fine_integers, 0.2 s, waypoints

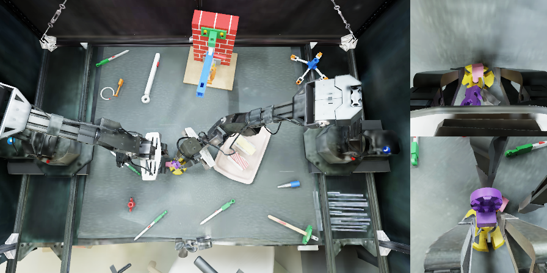R -59 68 39, -47 73 -50, 84 54 1, 21. L -57 113 30, -8 -24 -97, 100 -2 -8, 40. Camera -165 -10 877, 23 -1 -97, -1 -100 1
-5906,6774,3870,-10191,-18933,-6091,2061,-5668,11322,3027,21374,21206,-3409,3951

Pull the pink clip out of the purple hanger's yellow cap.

-5817,6766,3895,-10229,-18908,-6075,0,-5871,10923,2427,21444,21193,-3361,4024
